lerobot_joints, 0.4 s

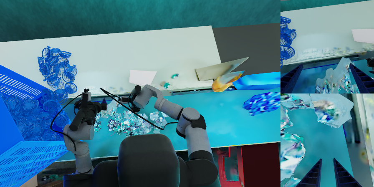R joints -65 -20 60 -62 -60 63 -117, 438 15 25, 13 31 -94, 98 -21 6, 27. L joints -9 10 8 -137 15 84 93, 440 225 226, 80 -12 -59, -16 -99 -2, 103. Camera 78 -14 1220, 35 -2 -94, -9 -100 -1
{"right_j1.pos": -64.7, "right_j2.pos": -19.8, "right_j3.pos": 60.4, "right_j4.pos": -62.1, "right_j5.pos": -60.4, "right_j6.pos": 63.0, "right_j7.pos": -116.5, "right_grip.pos": 26, "left_j1.pos": -8.6, "left_j2.pos": 9.6, "left_j3.pos": 7.8, "left_j4.pos": -136.9, "left_j5.pos": 15.2, "left_j6.pos": 84.0, "left_j7.pos": 93.3, "left_grip.pos": 100}

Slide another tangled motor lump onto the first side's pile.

{"right_j1.pos": -63.9, "right_j2.pos": -22.3, "right_j3.pos": 61.2, "right_j4.pos": -66.5, "right_j5.pos": -64.5, "right_j6.pos": 68.4, "right_j7.pos": -119.9, "right_grip.pos": 25, "left_j1.pos": -8.6, "left_j2.pos": 9.6, "left_j3.pos": 7.8, "left_j4.pos": -136.9, "left_j5.pos": 15.2, "left_j6.pos": 84.0, "left_j7.pos": 93.3, "left_grip.pos": 100}
